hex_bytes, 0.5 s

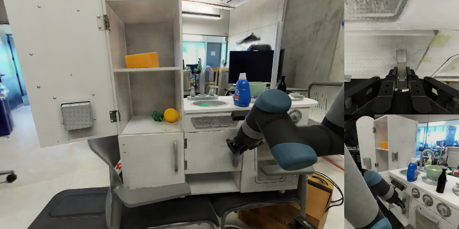R 247 309 598, -3 79 61, 100 0 5, 14. Camera 406, -1 25 97, 100 4 0

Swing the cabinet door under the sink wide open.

6EE7C17376EF80995AFFB
